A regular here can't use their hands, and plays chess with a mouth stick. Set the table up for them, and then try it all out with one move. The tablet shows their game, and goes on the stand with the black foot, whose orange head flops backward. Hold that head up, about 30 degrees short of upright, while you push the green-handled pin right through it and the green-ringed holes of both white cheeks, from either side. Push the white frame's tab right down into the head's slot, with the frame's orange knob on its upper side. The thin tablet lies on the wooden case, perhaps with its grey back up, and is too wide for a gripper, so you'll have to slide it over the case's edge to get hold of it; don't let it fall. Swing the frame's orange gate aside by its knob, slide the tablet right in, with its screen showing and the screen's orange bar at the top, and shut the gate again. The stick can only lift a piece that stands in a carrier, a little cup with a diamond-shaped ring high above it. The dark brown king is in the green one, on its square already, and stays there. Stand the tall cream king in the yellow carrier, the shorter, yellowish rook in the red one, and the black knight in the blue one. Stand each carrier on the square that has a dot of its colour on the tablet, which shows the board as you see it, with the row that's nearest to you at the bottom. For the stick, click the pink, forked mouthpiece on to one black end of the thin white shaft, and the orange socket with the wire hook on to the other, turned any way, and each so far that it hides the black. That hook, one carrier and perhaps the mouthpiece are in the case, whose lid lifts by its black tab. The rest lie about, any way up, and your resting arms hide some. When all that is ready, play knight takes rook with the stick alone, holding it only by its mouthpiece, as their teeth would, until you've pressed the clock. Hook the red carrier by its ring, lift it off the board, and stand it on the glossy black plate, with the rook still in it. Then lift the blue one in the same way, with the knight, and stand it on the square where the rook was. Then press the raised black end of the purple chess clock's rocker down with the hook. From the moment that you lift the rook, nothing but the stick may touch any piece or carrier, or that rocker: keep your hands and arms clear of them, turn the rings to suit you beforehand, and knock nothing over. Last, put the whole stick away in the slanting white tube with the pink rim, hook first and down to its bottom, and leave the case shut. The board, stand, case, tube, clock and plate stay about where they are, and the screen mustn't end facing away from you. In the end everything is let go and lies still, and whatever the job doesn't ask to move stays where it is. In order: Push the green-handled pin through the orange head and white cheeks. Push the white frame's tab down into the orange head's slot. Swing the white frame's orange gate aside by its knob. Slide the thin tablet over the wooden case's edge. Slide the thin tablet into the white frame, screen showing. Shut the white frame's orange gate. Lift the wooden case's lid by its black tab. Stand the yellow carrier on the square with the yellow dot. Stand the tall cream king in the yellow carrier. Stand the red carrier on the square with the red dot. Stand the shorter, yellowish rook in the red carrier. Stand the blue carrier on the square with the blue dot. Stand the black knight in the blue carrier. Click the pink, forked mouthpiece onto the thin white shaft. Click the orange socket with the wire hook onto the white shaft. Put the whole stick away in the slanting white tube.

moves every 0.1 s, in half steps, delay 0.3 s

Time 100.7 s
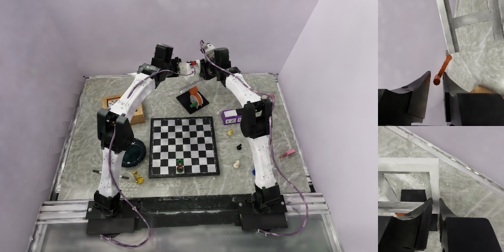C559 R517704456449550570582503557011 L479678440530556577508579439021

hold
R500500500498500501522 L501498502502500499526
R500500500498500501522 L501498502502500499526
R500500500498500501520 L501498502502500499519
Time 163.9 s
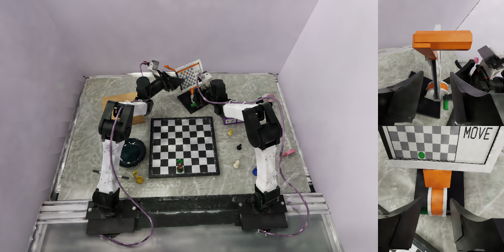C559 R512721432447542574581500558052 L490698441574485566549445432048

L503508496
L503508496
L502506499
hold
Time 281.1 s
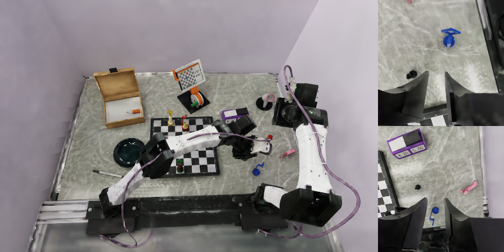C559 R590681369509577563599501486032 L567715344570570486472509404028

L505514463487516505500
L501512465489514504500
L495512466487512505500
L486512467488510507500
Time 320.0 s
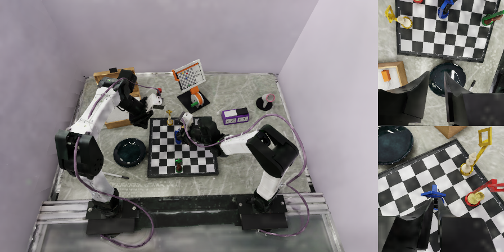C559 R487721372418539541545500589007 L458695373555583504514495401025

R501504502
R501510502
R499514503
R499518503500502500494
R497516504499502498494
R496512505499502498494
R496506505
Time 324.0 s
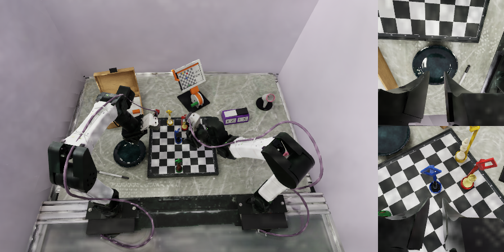C559 R497718368422543544549500587023 L448706358539592498506495400025

R575512491486540496500 L438528466513518536500
R579512490486542496500 L434530463512520539500
R582516491484544495500 L430530464513520541500
R578518489484542495500 L436528467511518537500
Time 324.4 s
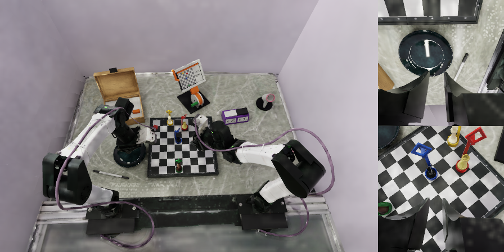C559 R505719366429548552560503580023 L440711349526597498500498400025

R583518488484544495500 L431526463511520540500
R585520487484546495500 L430526465511520540500
R580522488485542494500 L436526467510520538500
R584524486485544494500 L431526463508520539500
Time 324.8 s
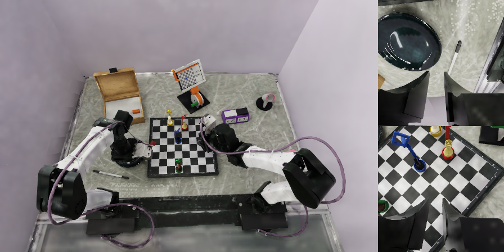C559 R513718366439550561573505568023 L433717341512599498492499400025

R587526484485546494500 L430526464509522541500
R583526484485542494500 L434524468508520539500
R592524484485548494500 L452510483508514530500
R599524484485552494500 L470496503507510521500
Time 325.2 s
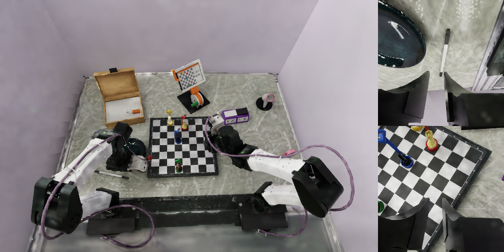C559 R520718365449553568582507556023 L427722334500600499485499401025

R610528480485558494505 L479492512506506515500
R615528477484562493505 L483492510505506513500
R619530475486562492505 L483494507504506511500
R618532473486564492500 L483494507504504511500
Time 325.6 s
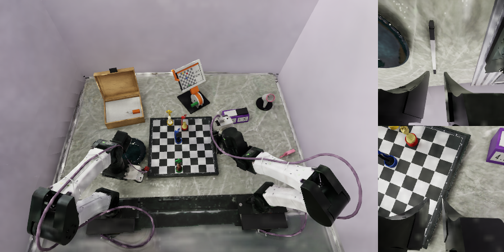C559 R531718364465556575593509537023 L421726329490599501479498402025

R621532471488564491500 L487494505503504510500
R620532470488564491500 L490496503502502508500
R622532469488564491500 L494498501
R622530469490564490500
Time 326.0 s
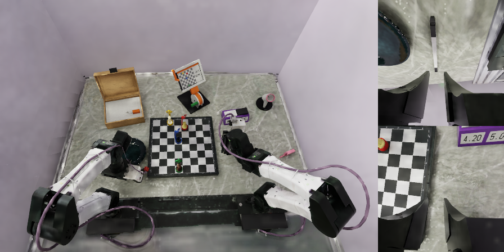C559 R544719363485559579599510511028 L420725330487599502478499402025

R623530466491564489500
R622530464493564488500
R621528463493564488505
R621526463495564487505
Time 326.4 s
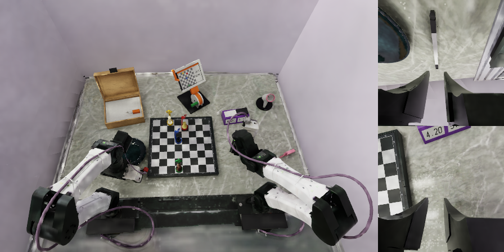C559 R558720362508561579598509484028 L419725330484599503477499403025

R621524463497562486505
R620522461498562485500
R617520460498560485500
R615518459500560484500
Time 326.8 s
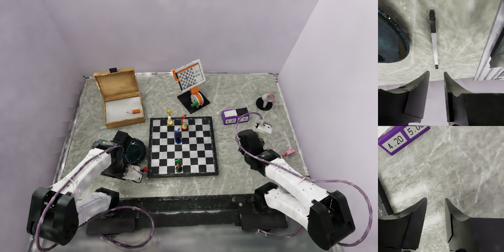C559 R572721360530561573590506457033 L419725330483599503477499403025

R614518458500560484500
R613520456499560482500
R614522462499558482500
R608520468500554484500
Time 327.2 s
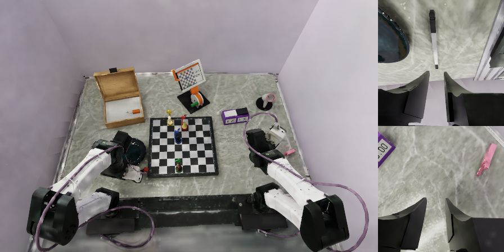C559 R585721359549559565578505437034 L419725330483599503477499403025

R587516475502542487500
R571518484502528487500
R557522491501516490500
R552526494497510490500
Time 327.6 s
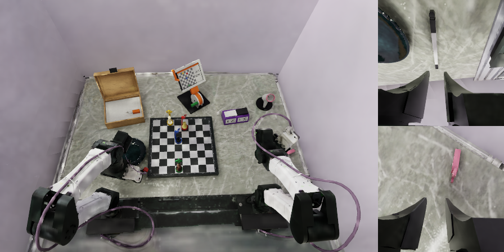C559 R602724355569556546555501416034 L419725330483599503477499403025

R544524496496506493500
R531520499497502495500
R524520498
R521522493
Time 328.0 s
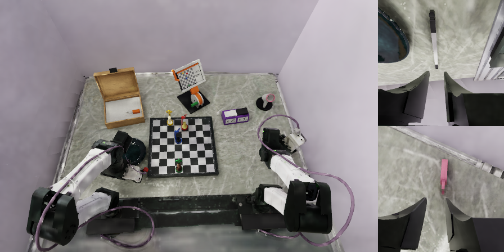C559 R611726355575553540546502411034 L419725330483599503477499403025

R520522491495500498500
R519522489495502498500
R517522490495502498500
R511520487495500498500
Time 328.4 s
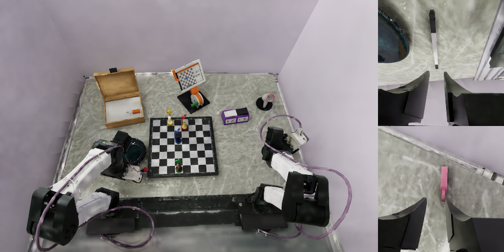C559 R614727357576551540545503411034 L419725330483599503477499403025

R507518484495500498500
R504516482495500498500
R504516479493500499500
R504518477493502499500
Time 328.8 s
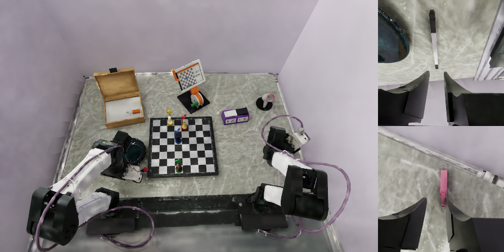C559 R616728358576551540545503411034 L419725330483599503477499403025

R503518476490502499500
R502516478493502499500
R502508487
R504504491
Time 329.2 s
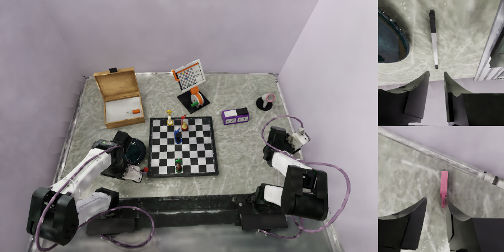C559 R616728358576551540545503411034 L419725330483599503477499403025

R503500496
hold
hold
hold
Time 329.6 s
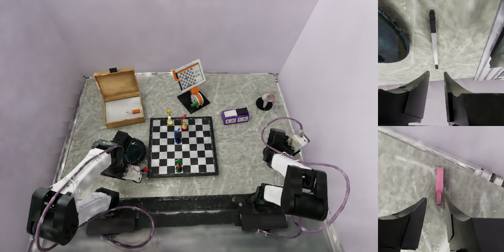C559 R616730356576552539545501411034 L419725330483599503477499403025

R521510504 L496522505
R534518508 L491538509
R544524512500502500500 L491550512
R527514519 L493536516
R519504531507494501500 L496530521506500499500
R516500532509494500500 L496526518508500498500
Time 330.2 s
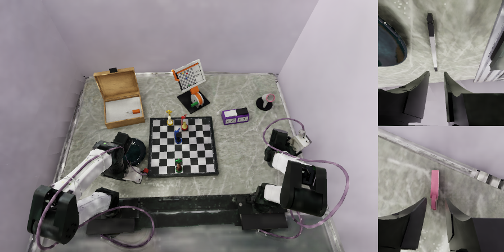C559 R620732354578552535542498409034 L418728329483599501477497403025

R517504531509494500500 L495528512
R513500527509494500500 L496520509
R512496530509494500500 L497516511
R510494531509494500500 L497516511
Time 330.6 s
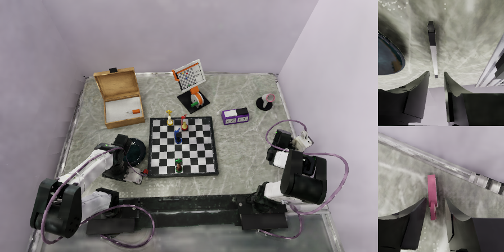C559 R624735355578553533541497409034 L417733330483599502477498403025

R513500527507494501500 L495518507
R514500529507494501500 L494520506
R514498529507494501500 L495518507
R507498526505494502500 L497514506
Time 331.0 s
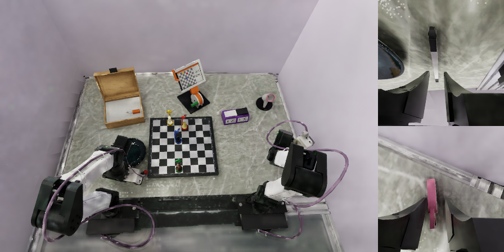C559 R626737356578553534541497409034 L417736331484599503477499403025

R504498523504494503500 L498508508
R500498521504494503500 L497504506
R497498520504494503500 L497502504
R497498520504494503500 L497502502
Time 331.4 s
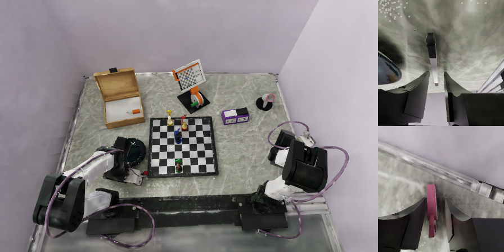C559 R628737357579551535541498409034 L417738331484599503477499403025

R499498519502494503500
R498498517502496503500
R499498514
R498498508
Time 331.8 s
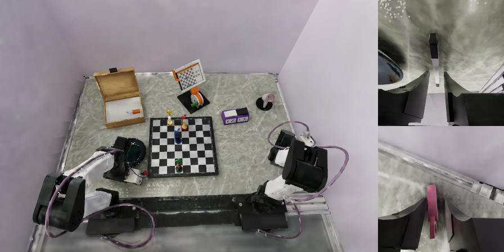C559 R628737358579551535541499409034 L417738332484599504477500403025

hold
R500498500500500500466 L500500500498500501475
R502498499502502499466 L500500500498500501475
R502498499502502499477 L500500500500500500484
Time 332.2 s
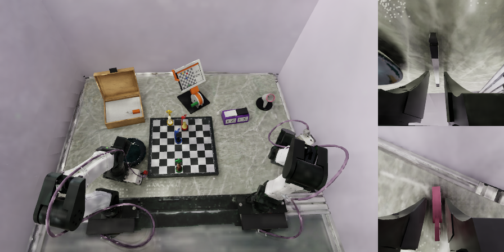C559 R628737360577552537543500410034 L416739332484599504477500403025

R502498499502500499488 L501498502500500500495
R502498499502502499488 L501498502500500500494
R502498499502502499488 L501498502500500500494
hold
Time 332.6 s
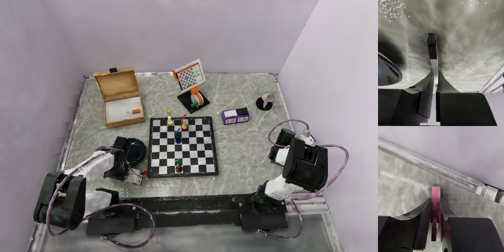C559 R628737360577552537544500410014 L416739332484599503477499403007

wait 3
R502484499 L501484502
R502470499 L501470502
R496440500503498501490 L506440506504502500494
R491410505505496502490 L509412509506504499494
R465410503514488508490 L532410517518508495494
R440432495517482518490 L550420516522510490494
R439478486509482520490 L544452505516508491494
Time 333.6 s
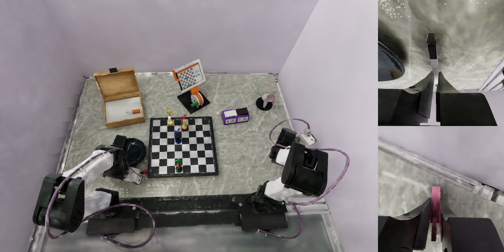C559 R628733359577551537544500410014 L417735333484599505477501403007

R423500485509476525490 L550460511521506488494
R412512482511474528490 L558462523529506486494
R422516484509476525490 L552466524527504487494
R418508484515476526490 L562460534534506483494
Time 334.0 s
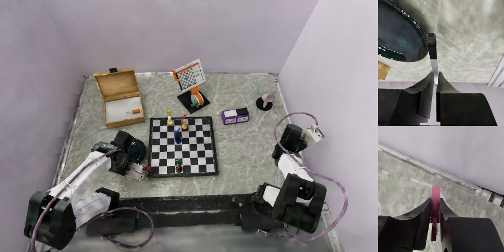C559 R623717361574547548548513413014 L423724336488598517470512405007

R414508486516474530490 L566454545541502479494
R425518484510478526490 L557460544536502482494
R419512486511474528490 L567452550542504477494
R414512486512472530490 L570448555543504474494
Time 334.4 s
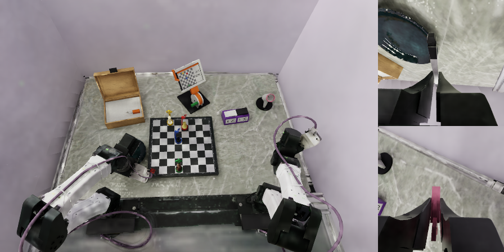C559 R614714360565547560555526421014 L430721337494597525465522409007

R426518486506476527490 L559452549540502478494
R418510484509474529490 L570446552543506474494
R412510485509472532490 L575444557545506470494
R426516486504474528490 L564450549538504474494
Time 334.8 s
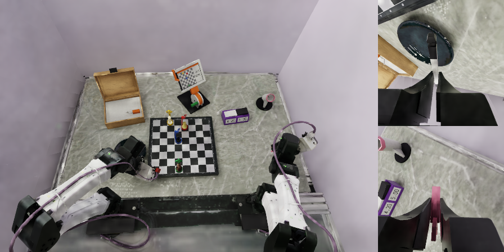C559 R604711359553545572560540431014 L438718341502592539462537415007

R419508486508472530490 L571448550541506470494
R416506485510472534490 L574446551542508468494
R427512488504476528490 L563454543537506472494
R420508487506472531490 L568452545538508470494
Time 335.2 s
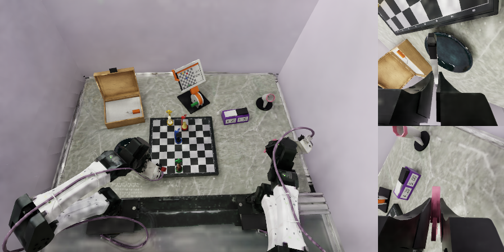C559 R594708358540543581562553442014 L447713346513585551461552424007

R417504487507470533490 L575448548542510468494
R430508489502474529490 L564454540535508472494
R422502486503472530490 L572448543537512468494
R415500488502468533490 L576444547541514466494
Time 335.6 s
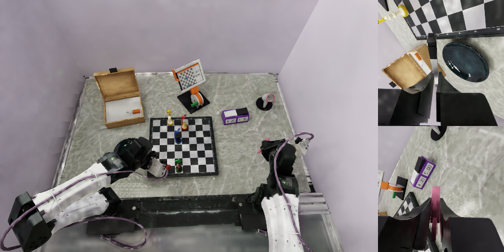C559 R585706357525540588561564453014 L455709350524576561463565434007

R430502489501474527490 L565452539535512472494
R423492490505472529490 L575446541537514468494
R418488488504470532490 L585434542540518462494
R403482485505464538490 L595428548544520455494
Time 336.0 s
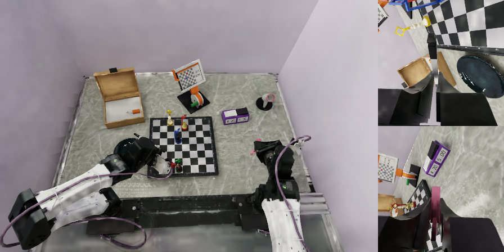C559 R574704356509538592558573464014 L462705355534564569467576444007

R398478486504462541490 L599422550546522451494
R398474486505462543490 L605412549549526448494
R397470488505462543490 L606404546550526445494
R398468490504460544490 L605398545550528442494
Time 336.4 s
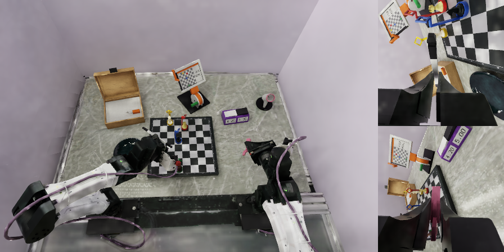C559 R564702354493536593553581473014 L469703360542554573471584455007

R398468490501460543490 L605390540552528441494
R398466490500458541490 L576400526544522451494
R395462488501456543490 L546406513535516460494
R394456486501456543490 L523410504528510468494
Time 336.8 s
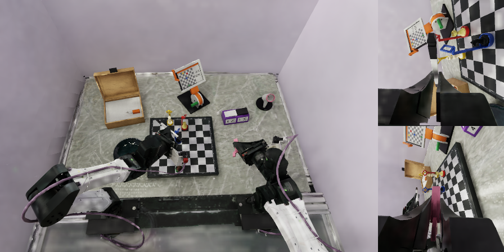C559 R550698352470531590541590483014 L482700366556536575481593469007

R394452486501456543490 L513424499522508474494
R394448481501454543490 L507440501516506480494
R398446481503454542490 L504448500515504482494
R426452482505464534490 L502456499513502486494
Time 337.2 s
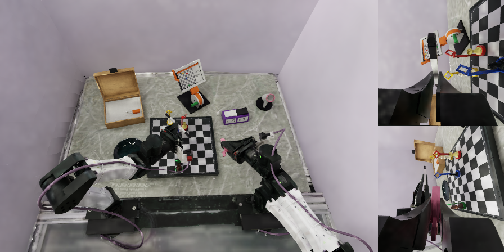C559 R535695351447527580526595485014 L491695370566519573493598482007

R435452481506468531490 L502464499509502488494
R443454479507470528490 L501476497507500492494
R443456479506470527490 L499490498
R448462481505472525490
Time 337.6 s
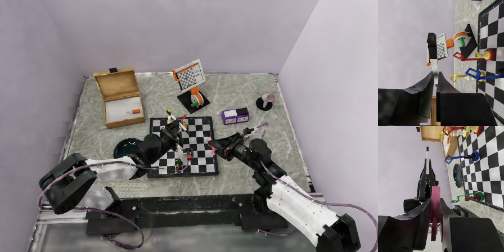C559 R522692350431522569515597484014 L492690370568511572498599486007

R456466488504478520490 L499508498
R463460491508482518490 L500508500
R469464494510486515490 L500506500
R471466498510488513490 L500506500
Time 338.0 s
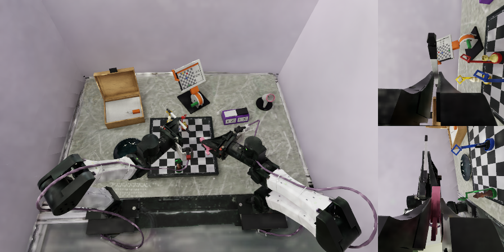C559 R515691350423518562509598482014 L492687370569507572501599489007

R472462499511488512490 L500506500
R473462501511488512490 L500506500
R475458500511488512490 L500506500
R479458496511490512490 L500506500
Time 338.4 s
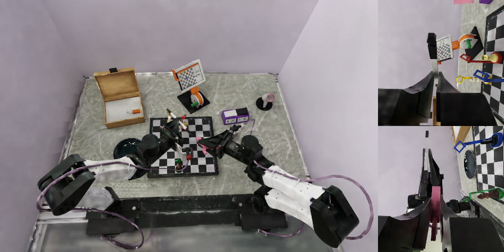C559 R512691350420516558506598482014 L492687370569507572501599489007

R484458493511490512490 L500506500
R488462491510492510490 L498506501
R488466491509492509490 L498506501
R488470491508492507490 L499506503
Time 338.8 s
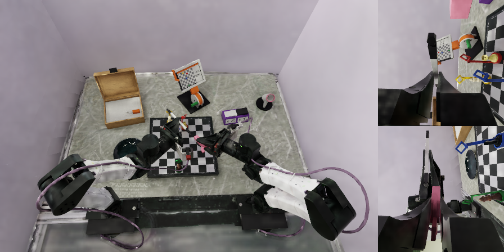C559 R510690352419514557505598482014 L492687370569507572501599489007

R489472492508492507490 L500506500
R493480495505494504490 L500506500
R496490497 L500504500
L501504502
